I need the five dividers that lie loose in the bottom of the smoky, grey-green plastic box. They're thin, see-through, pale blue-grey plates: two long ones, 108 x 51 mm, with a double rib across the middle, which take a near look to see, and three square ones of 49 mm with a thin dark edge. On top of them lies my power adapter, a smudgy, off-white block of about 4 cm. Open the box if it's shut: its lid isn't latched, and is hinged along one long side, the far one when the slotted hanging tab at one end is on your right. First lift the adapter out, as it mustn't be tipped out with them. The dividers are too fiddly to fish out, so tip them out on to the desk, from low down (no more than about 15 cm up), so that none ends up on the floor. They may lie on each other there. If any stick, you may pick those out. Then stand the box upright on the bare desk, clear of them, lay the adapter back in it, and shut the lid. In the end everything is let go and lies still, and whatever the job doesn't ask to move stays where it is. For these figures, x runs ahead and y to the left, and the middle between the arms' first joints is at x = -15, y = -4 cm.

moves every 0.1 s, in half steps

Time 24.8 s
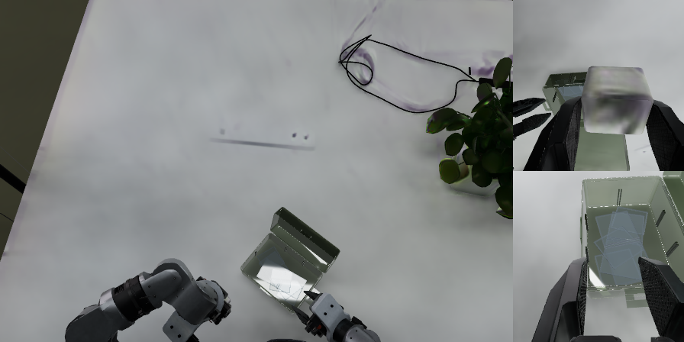C565 R525745286435550558568502574037e566730219 L483719282514598515428499570043e440675264

R467502493502492498500
R471500494502494500500
R476498496502494500500
R478498496
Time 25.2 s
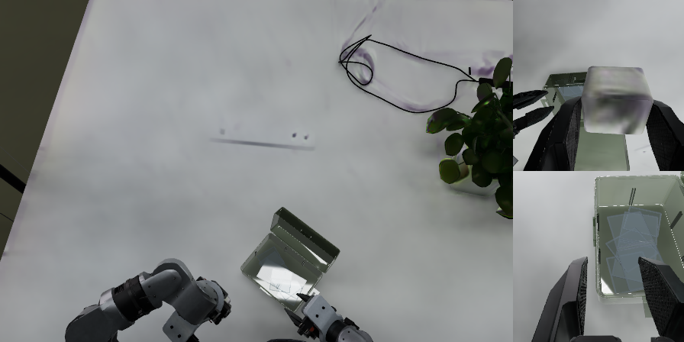C565 R521747285434551556565502576037e566731220 L483719282514598515428499570043e440675264

R480498496502494500500
R480498496
R482498497
R486498499
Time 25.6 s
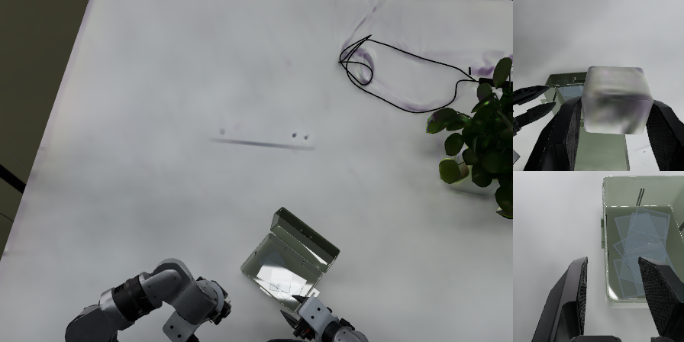C565 R519747284433551554564502577037e565731220 L483719282514598515428499570043e440675264

R490496501
R492496501
R492494501
R492494501
